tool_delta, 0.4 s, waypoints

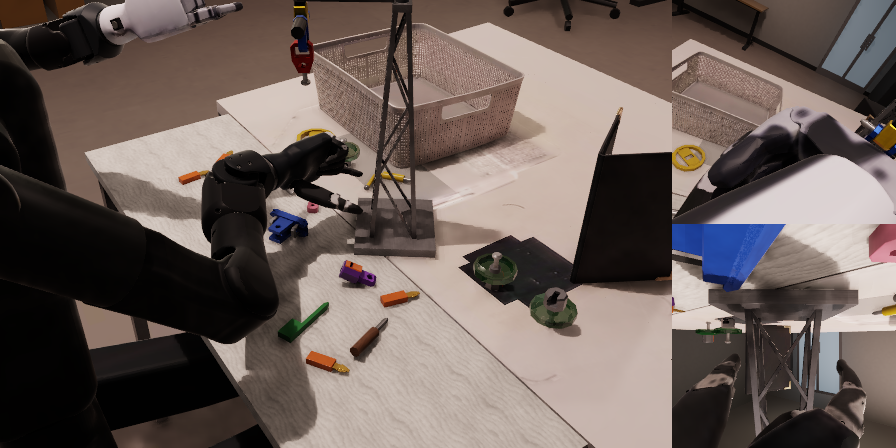R 26 614 950, 90 42 -7, 7 1 100, 87, tips 6 72 173, 7 173 175, -12 101 122, -23 102 121, -37 101 123. L -158 350 1029, 86 25 44, 51 -42 -76, 44, tips 29 102 164, 31 168 168, 30 111 106, 50 114 101, 65 118 97. Camera 683, -1 58 82, 100 1 0

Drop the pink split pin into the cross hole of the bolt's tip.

R498499530501500501506t500500500i500500500m500500500 L500500500500500500505t500500500i500500500
